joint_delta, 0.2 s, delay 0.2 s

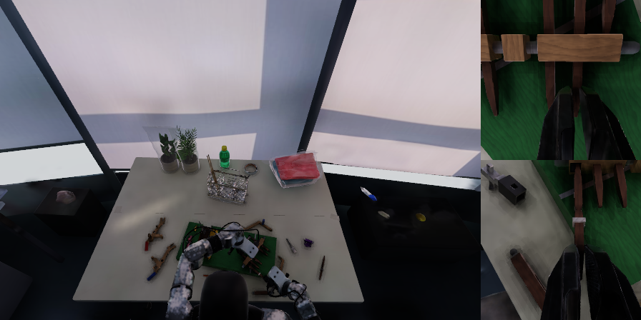R joints 26 -55 -5 -35 28 25 40, 191 -149 47, 48 63 -61, 80 -60 0, 6. L joints -88 14 -85 36 -17 17 -72, 289 -50 50, -14 -21 -97, -81 59 -1, 7. Camera -104 -17 1073, 69 -1 -73, 2 -100 3

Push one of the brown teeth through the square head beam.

R457506530489506542479494 L504497500502499498501493
